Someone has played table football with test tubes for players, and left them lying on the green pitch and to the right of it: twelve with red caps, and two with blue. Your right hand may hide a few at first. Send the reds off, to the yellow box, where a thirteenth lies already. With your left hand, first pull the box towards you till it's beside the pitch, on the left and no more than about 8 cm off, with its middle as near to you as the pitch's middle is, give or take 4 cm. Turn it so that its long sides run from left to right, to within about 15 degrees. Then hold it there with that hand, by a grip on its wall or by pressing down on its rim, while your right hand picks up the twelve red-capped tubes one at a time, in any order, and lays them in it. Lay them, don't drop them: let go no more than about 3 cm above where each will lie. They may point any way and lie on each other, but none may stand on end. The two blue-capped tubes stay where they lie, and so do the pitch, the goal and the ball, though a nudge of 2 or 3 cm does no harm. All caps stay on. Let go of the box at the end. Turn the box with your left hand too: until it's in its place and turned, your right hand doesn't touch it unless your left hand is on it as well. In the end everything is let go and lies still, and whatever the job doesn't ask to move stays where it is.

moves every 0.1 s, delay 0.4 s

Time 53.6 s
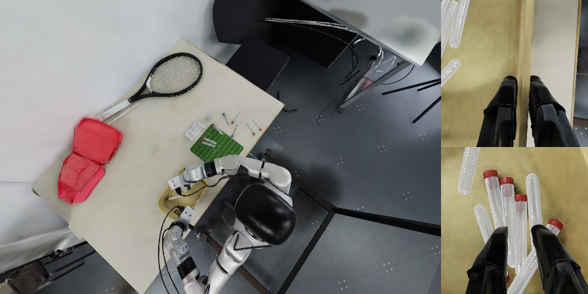C576 R455719254462590479454501589022e512664271 L467713224523583550583509446005e485663166

R516454519494514510505
R523450528493516512505
R530462545494518510508
R533473552496518508506
R534485557498521506508
R534491557498523505506e545507527
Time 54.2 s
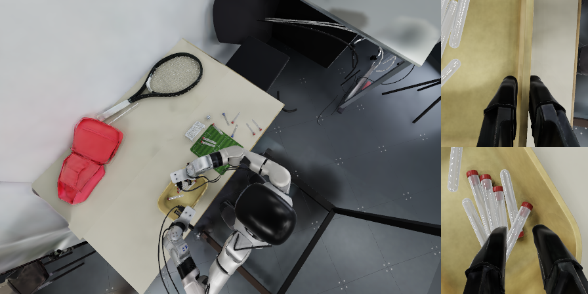C576 R458709262452586485468499595025e518666281 L467713224523583550583509446005e485663166

R533496556498526503506e544502524
R531500554498528502500
R529507545496529501500
R528507551498532501500
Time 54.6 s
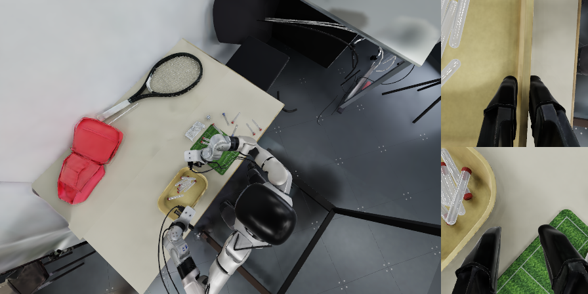C576 R471703283444583498494499600035e532673292 L467713224523583550583509446005e485663166

R527509550497532500500
R527511551497533498500
R526512548497532498500
R525512545497531498500
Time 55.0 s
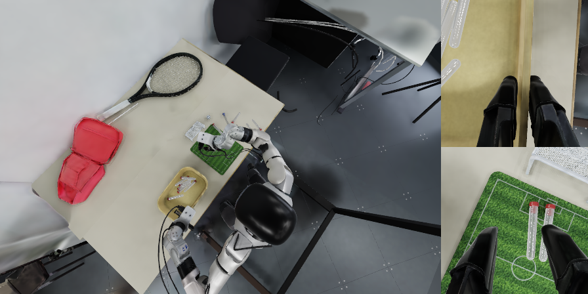C576 R482705301446583515525498597039e545674298 L467713224523583550583509446005e485663166

R521510536497525499500e502508496
R518507529498519499500e498508496
R512504517499511500500
R508501510500505499500
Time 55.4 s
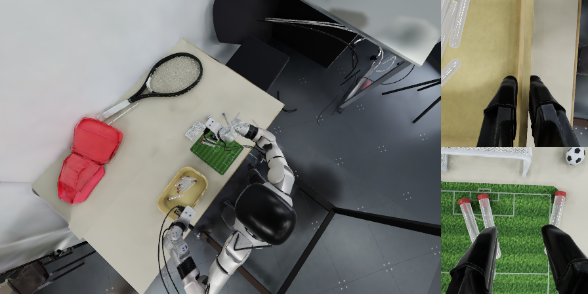C576 R492711319459585534563499578039e551676298 L467713224523583550583509446005e485663166

R504500504
R503500502
R501499501
R501498501
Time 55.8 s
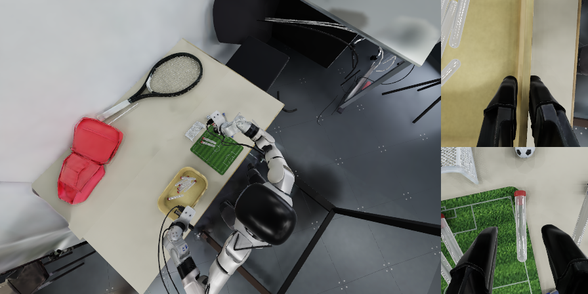C576 R497713327467586539577501563039e551678297 L467713224523583550583509446005e485663166

R501498501
hold
hold
hold
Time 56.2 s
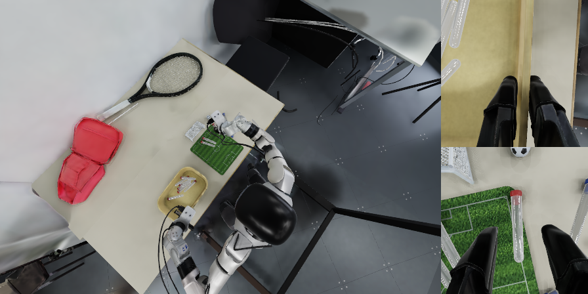C576 R498713328468586539578500563039e550678297 L467713224523583550583509446005e485663166

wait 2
R499509500498498499490
R498518501496496497490
R499524504496497495494
R499525505496499495500
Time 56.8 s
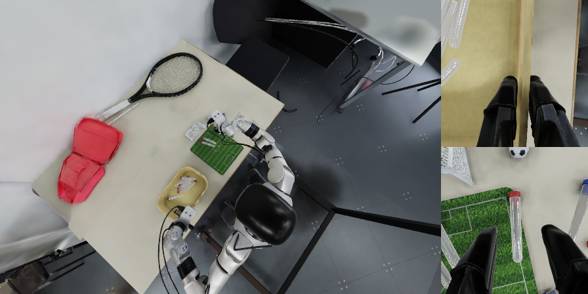C576 R498713328468586539578500563039e550678297 L467713224523583550583509446005e485663166

R499520503497500496500
R499515502499500497500
R499508501500500498492
R499505500500500499492
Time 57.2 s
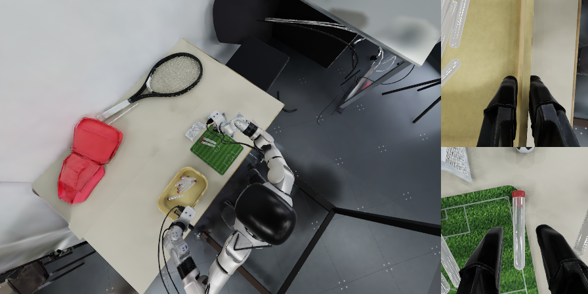C576 R497718329469589534576501565030e549677298 L467713224523583550583509446005e485663166

R499502500500500500474
R499501499500499500477
R499501499500499499491
R499501500500500499491
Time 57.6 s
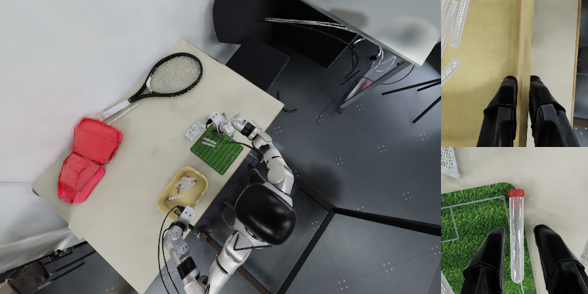C576 R497722330472590533576501565025e547676298 L467713224523583550583509446005e485663166

R500495499501500500491
R501489498
R501480496502499503491
R502473496503500505491
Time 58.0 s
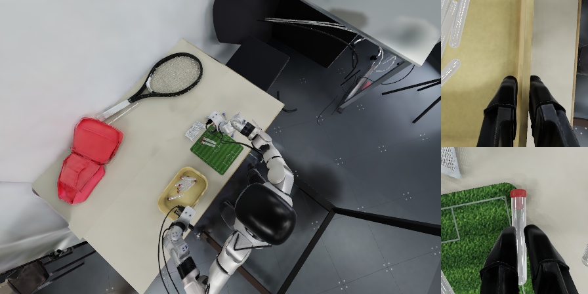C576 R497722330471590532576501565010e547676298 L467713224523583550583509446005e485663166

R501474496504500505491
R499476496504499505491
R500485498502500504491e501505497
R500492499e499505497
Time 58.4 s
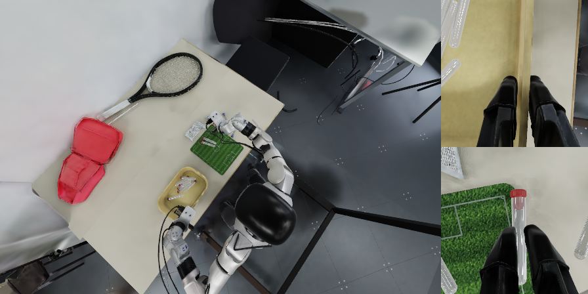C576 R498719329471589535576499565010e548676298 L467713224523583550583509446005e485663166

R500497500
R502499502
hold
hold
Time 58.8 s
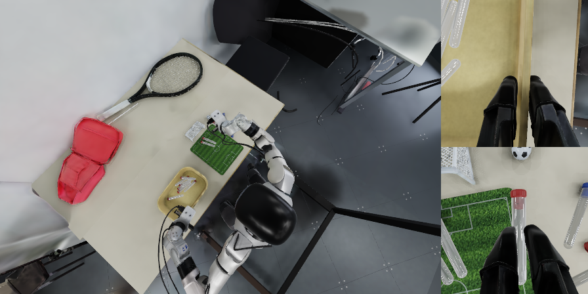C576 R497712328467586538576500565010e550678297 L467713224523583550583509446005e485663166

hold
hold
R488496488500492499491
R476491476500485499491
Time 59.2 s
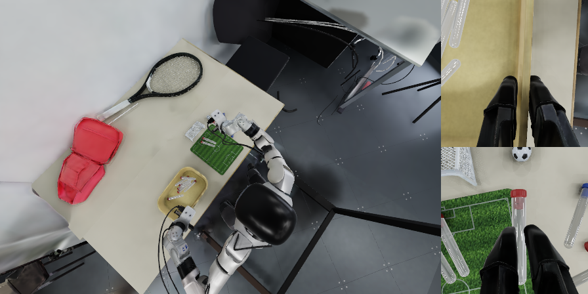C576 R498711328466586538576501565010e549678297 L467713224523583550583509446005e485663166

R461487462499476498491
R455486453498471498491
R454487447498470497491
R457489447500471496491
R461492444500476496491
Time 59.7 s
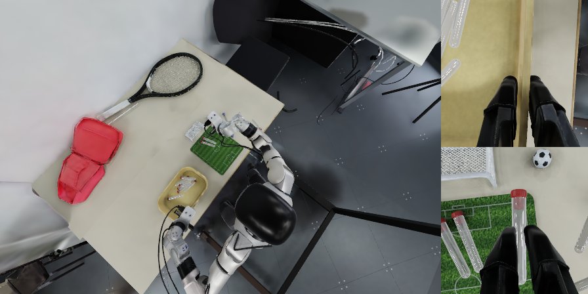C576 R492709324462586535568500573010e545677297 L467713224523583550583509446005e485663166

R466494442500480495491
R472498437499487495491
R476498437500492496491
R482501433499499497491
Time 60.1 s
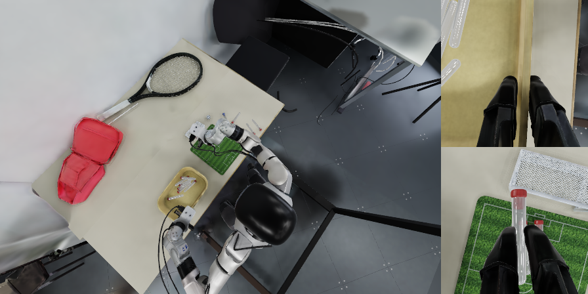C576 R473702305453586518537501593010e532671294 L467713224523583550583509446005e485663166

R486500434500504498491
R491510437499507498491
R494519446499509498491
R495530462501507499491
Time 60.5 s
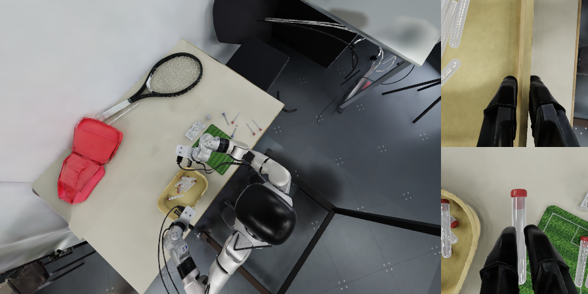C576 R462701282455589510521500598010e520669283 L467713224523583550583509446005e485663166

R495536472502505500491
R496534486502502500491
R496527492
R497516496502499500514
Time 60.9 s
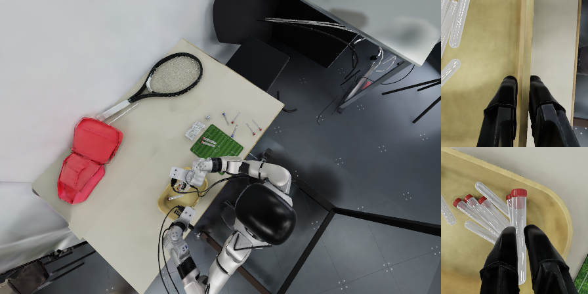C576 R459706259458590510527502596010e515673271 L467713224523583550583509446005e485663166

R499510497502499500514
R500504497501499500511
R500502497
R500501497
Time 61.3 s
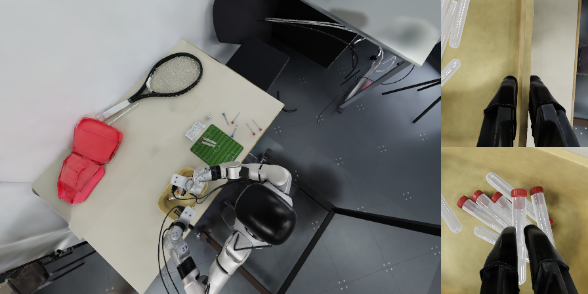C576 R457717254459590512530501595011e515676266 L467713224523583550583509446005e485663166

R500501497
R500500497
R500500497
R500500498
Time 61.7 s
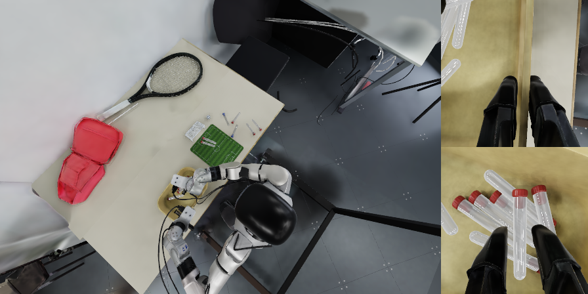C576 R457718254459590513531500595023e515676265 L467713224523583550583509446005e485663166

hold
hold
hold
R502482504503502509500
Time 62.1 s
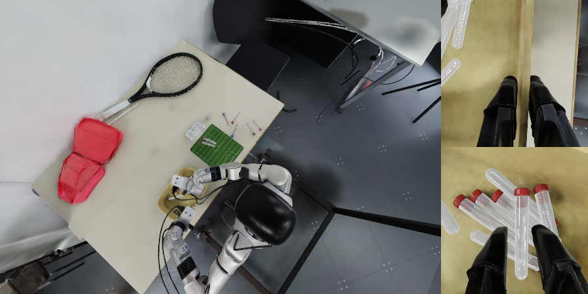C576 R458719254459590513530500595023e515677265 L467713224523583550583509446005e485663166

R504465510505503517500
R507449528507502525500
R510443543508501528500
R518458556506498522509
R522474561504495516509
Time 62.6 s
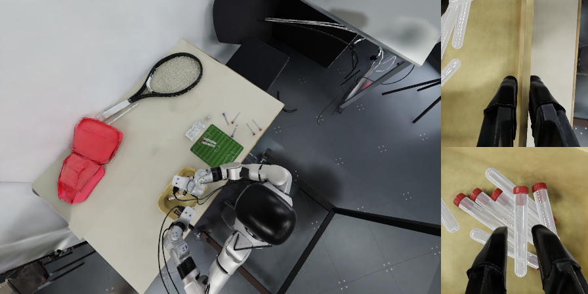C576 R458717254455588516531499595023e517679267 L467713224523583550583509446005e485663166

R529487564502496510509
R533492561501498508505
R539495554500502506506
R543497553500506505500
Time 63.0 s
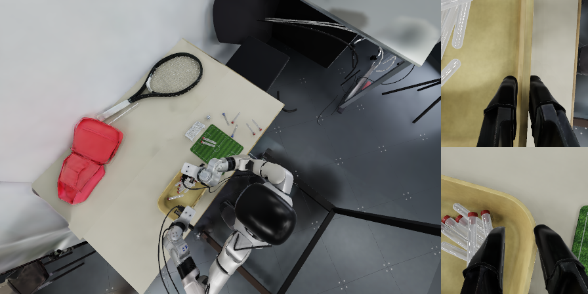C576 R464702272433570525533499594029e528686277 L467713224523583550583509446005e485663166

R546499547500510503500
R548500544500512502500
R550502537500514500500
R551503534499515499500
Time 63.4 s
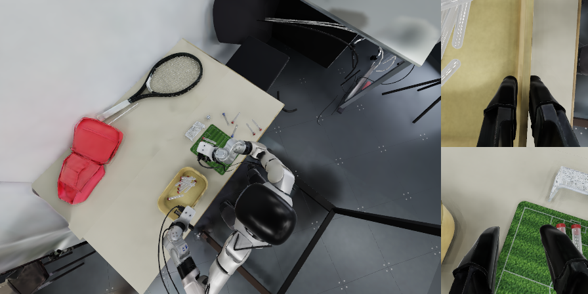C576 R478702293429566525533500594037e546687289 L467713224523583550583509446005e485663166

R551503530498516499500
R553504530498517498500
R554503527499518498500
R555502527499519499500
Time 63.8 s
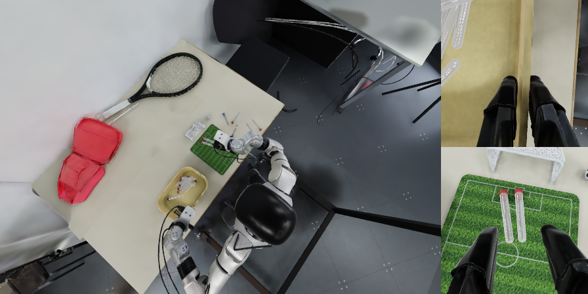C576 R496705306434567535547500588038e564687290 L467713224523583550583509446005e485663166

R556503525499519499500
R557503525499520498500
R556503525500520498500
R555504524499519498500
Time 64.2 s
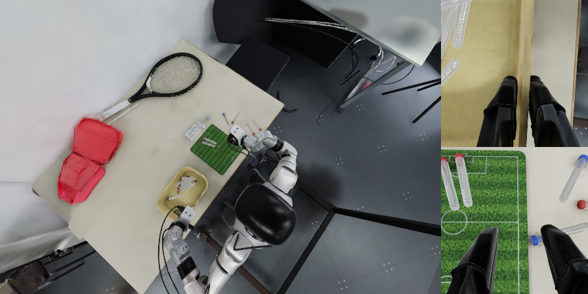C576 R516709314446571544564501577038e579686285 L467713224523583550583509446005e485663166

R545503521500515498500
R535502519500512498500
R521500512500507498500
R514500508500504498500
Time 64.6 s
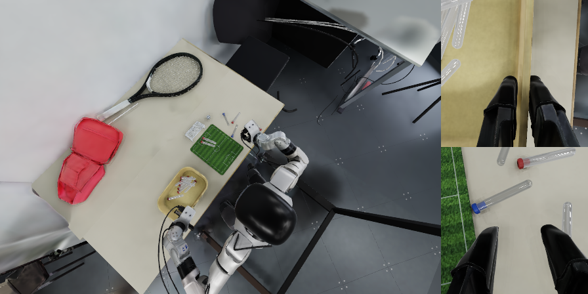C576 R535712320458574552579502562038e589684277 L467713224523583550583509446005e485663166

R509500504
R508500503
R509500504501502498500
R509500504501502498500
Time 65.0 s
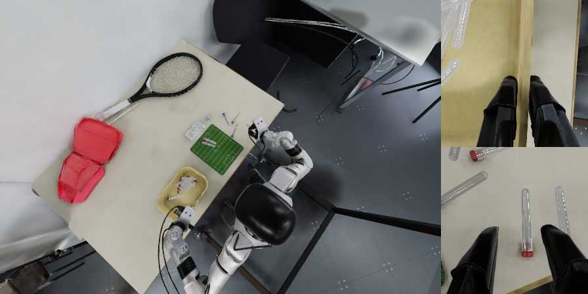C576 R544713324464575555585502553038e592683274 L467713224523583550583509446005e485663166

R506500503
R503500502
hold
hold
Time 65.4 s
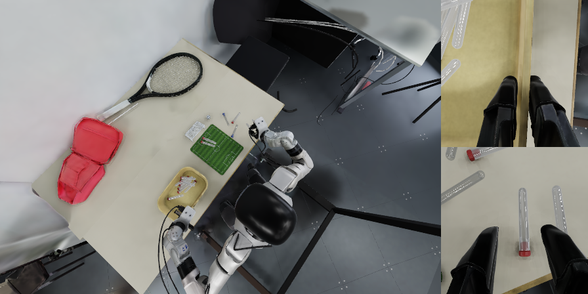C576 R545713324465575556585502552038e592683274 L467713224523583550583509446005e485663166

hold
hold
hold
R496508506495499497491
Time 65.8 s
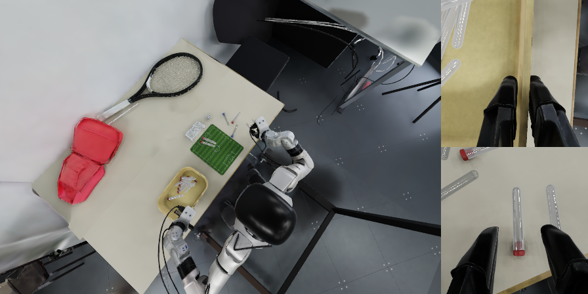C576 R546713325466575556586501551038e592683274 L467713224523583550583509446005e485663166

R493517513491498494491
R494526510489498493495
R498530504488500494500
R500523501492500495500
R499514500495500496500
R500508499498499498491
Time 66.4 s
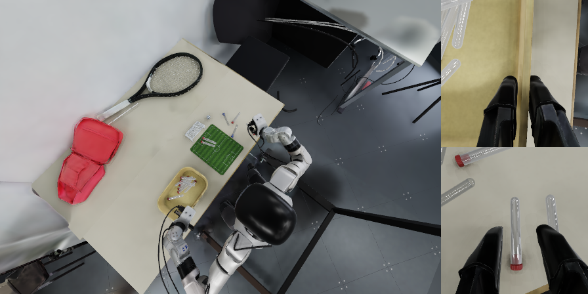C576 R544715329468579553585500552030e590682279 L467713224523583550583509446005e485663166

R499503499499499499491
R499501500500499500474
R498500500500500500478
R498499500500500500491
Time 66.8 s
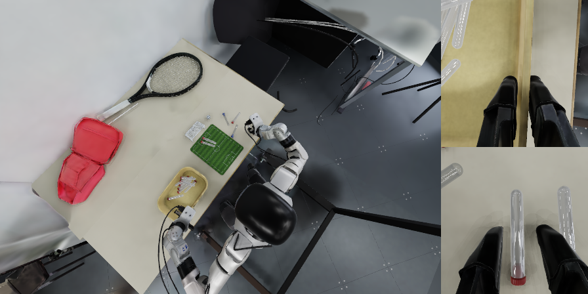C576 R544722329472585545585501552028e587682282 L467713224523583550583509446005e485663166

R498499500500500500491
R499494498501499501491
R500488497
R500478497505500504491
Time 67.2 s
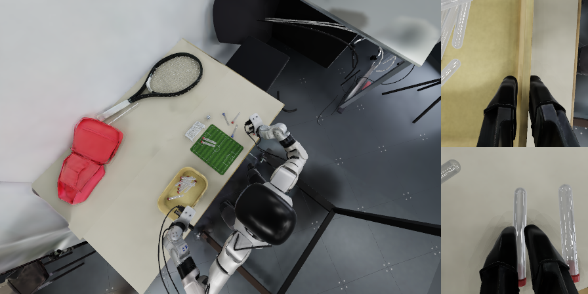C576 R544723330472585545585500552010e587682282 L467713224523583550583509446005e485663166

R500472497509500506491
R499473497510500508491
R498476498510500508491
R498484500507500506491
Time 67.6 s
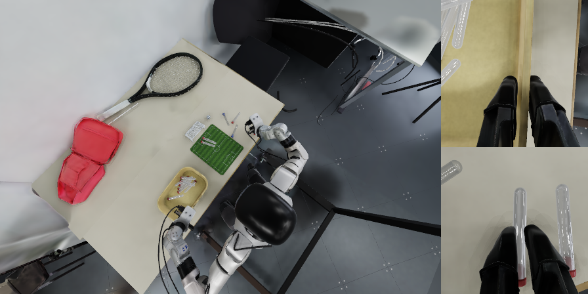C576 R544721329472584546585500552010e587682282 L467713224523583550583509446005e485663166

R499491501504500503491
R500496502
hold
hold
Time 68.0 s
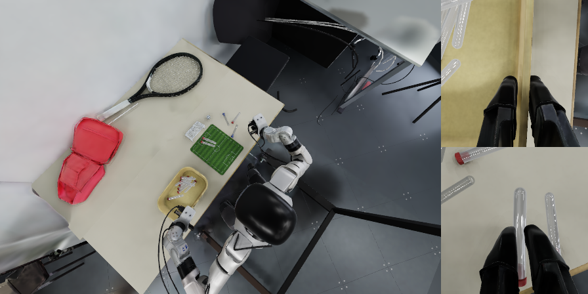C576 R545713328467577554585500552010e591682278 L467713224523583550583509446005e485663166

R486496489502493501491
R471492477504485502491
R453488463506476503491
R443487454507470504491
R438487448506467505491
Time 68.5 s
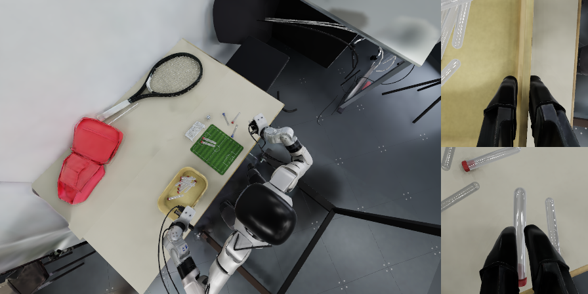C576 R544711328465575555585500553010e591682277 L467713224523583550583509446005e485663166

R439488446506466505491
R441488445505467505491
R443489444504467505491e468500523
R445491442503467505491e464499523
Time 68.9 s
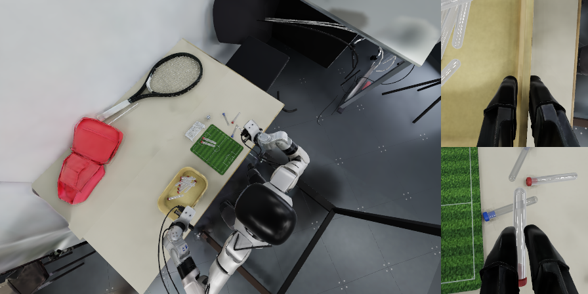C576 R527706317446568549566498575010e588683280 L467713224523583550583509446005e485663166

R447492441501467505491
R448494438499465505491
R450498437498463503491
R454503439499461500491
